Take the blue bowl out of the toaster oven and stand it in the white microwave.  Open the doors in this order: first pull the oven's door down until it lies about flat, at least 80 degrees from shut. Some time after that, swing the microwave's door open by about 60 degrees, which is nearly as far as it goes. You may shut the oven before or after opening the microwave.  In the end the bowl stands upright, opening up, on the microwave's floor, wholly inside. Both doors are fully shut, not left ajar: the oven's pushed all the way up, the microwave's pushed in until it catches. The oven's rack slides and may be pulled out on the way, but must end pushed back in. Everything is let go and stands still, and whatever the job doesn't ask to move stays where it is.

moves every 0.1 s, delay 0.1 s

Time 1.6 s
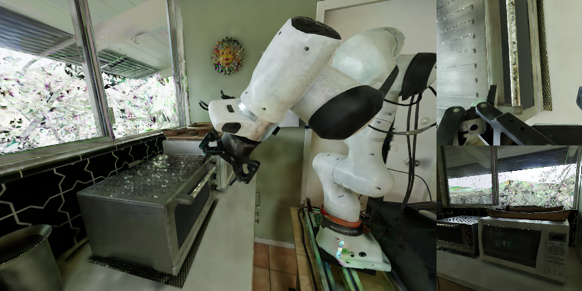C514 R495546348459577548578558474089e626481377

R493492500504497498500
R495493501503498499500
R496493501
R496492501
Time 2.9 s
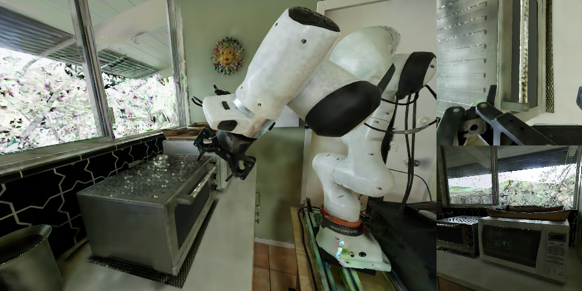C514 R493544348458576550580557480089e623481377

R488520513500500500477
R482530519500500500460
R478538521499499501467
R477542522498499501478
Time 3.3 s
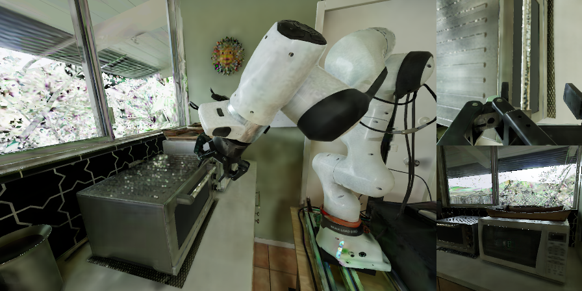C514 R490547351459576551580556480060e620481377

R478542523498499502487
R482536520498500502500
R485531517498501503500
R490522511498501503500
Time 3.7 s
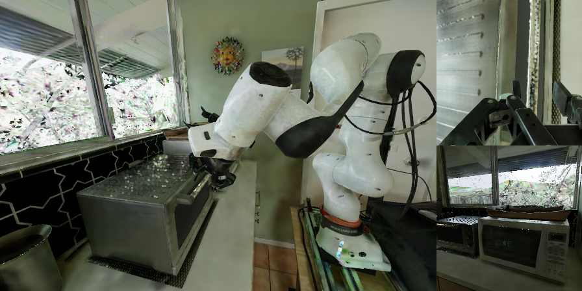C514 R483559359460576551581555482043e615480377

R493516507497501504500
R496511504497501504493
R498508503497501504493
R499507503497501503485
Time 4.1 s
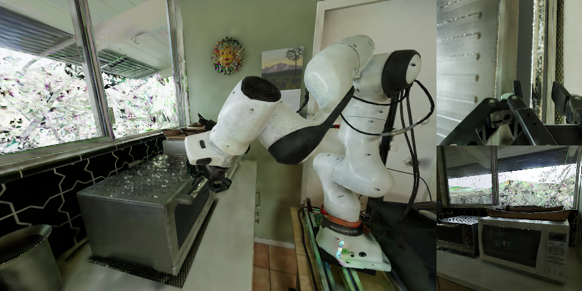C514 R482562360459576551581555482035e613481377

R499507502497501503490
R499506502497501503480
R499507502497501503487
R499506502497501503481
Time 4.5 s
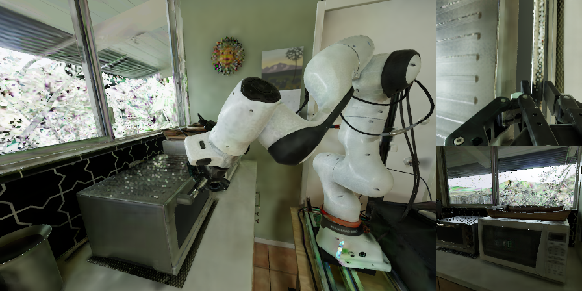C514 R482562360460576551581555482015e613481377

R498505502497501504489
R504505500498500504486
R509505498498500504486
R522510495498500504486
